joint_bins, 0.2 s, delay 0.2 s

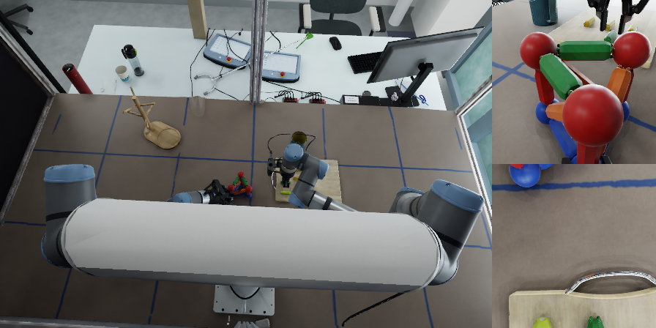R joints 35 -57 91 -85 114 -24, 467 -171 53, -1 0 -100, 100 -4 -1, 35. L joints -19 -113 -77 -172 -85 -20, 399 91 20, 39 -67 -64, -86 -50 0, 34. Camera -144 5 1489, 44 1 -90, 4 -100 1

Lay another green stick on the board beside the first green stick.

128 141 120 133 143 185 102 128 128 128 128 128 128 1
